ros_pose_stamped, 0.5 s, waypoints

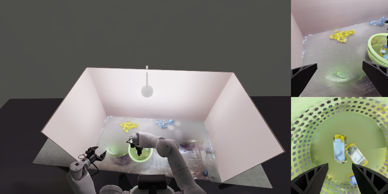R 419 91 65, 0 1 -100, 100 -2 0, 41. L 366 411 229, 76 -31 -56, -39 -92 -3, 90. Camera -52 13 1322, 68 2 -73, 1 -100 -2
right_pose: {position: {x: 0.4193, y: 0.0911, z: 0.0651}, orientation: {x: -0.713, y: -0.701, z: -0.002, w: 0.003}}
right_gripper: {position: 0.0408}
left_pose: {position: {x: 0.3664, y: 0.4108, z: 0.2292}, orientation: {x: 0.865, y: -0.184, z: 0.459, w: 0.082}}
left_gripper: {position: 0.0898}

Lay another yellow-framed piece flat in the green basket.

right_pose: {position: {x: 0.4184, y: 0.0944, z: 0.0650}, orientation: {x: -0.701, y: -0.714, z: 0.001, w: 0.001}}
right_gripper: {position: 0.0412}
